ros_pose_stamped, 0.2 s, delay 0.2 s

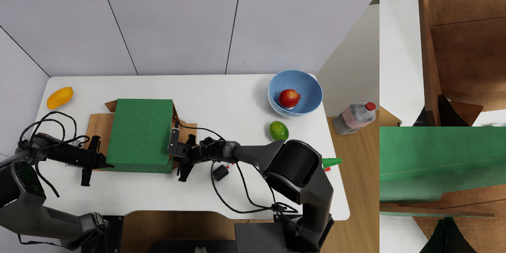R 233 72 41, 11 54 -83, 98 -21 -1, 0. L 204 300 87, -4 -59 -81, 100 -5 -1, 3. Camera 1 -3 862, 41 3 -91, 0 -100 -4
right_pose: {position: {x: 0.2331, y: 0.0716, z: 0.0405}, orientation: {x: -0.746, y: -0.600, z: -0.221, w: 0.185}}
right_gripper: {position: 0.0000}
left_pose: {position: {x: 0.2044, y: 0.2996, z: 0.0871}, orientation: {x: 0.687, y: 0.658, z: -0.228, w: 0.208}}
left_gripper: {position: 0.0026}

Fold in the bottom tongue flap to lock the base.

right_pose: {position: {x: 0.2409, y: 0.0449, z: 0.0474}, orientation: {x: -0.740, y: -0.599, z: -0.236, w: 0.192}}
left_gripper: {position: 0.0000}
